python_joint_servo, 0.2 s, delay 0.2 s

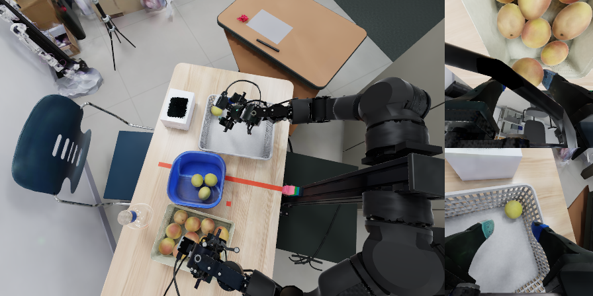R joints 20 23 -22 73 11 -31 -52, 385 -260 106, 56 -39 -73, -28 -92 27, 64. L joints -56 -40 65 56 -61 1 83, 318 277 113, -11 14 -98, -22 -97 -11, 52. Camera 314 132 850, 6 -29 -95, -98 -20 0
right.servo_j([0.346, 0.394, -0.383, 1.280, 0.199, -0.537, -0.914])
right.gripper.move(0.064)
left.servo_j([-0.974, -0.698, 1.132, 0.975, -1.069, 0.024, 1.447])
left.gripper.move(0.052)

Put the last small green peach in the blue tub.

right.servo_j([0.372, 0.374, -0.379, 1.197, 0.211, -0.522, -0.859])
right.gripper.move(0.062)
left.servo_j([-0.960, -0.695, 1.134, 0.953, -1.070, 0.024, 1.414])
left.gripper.move(0.018)
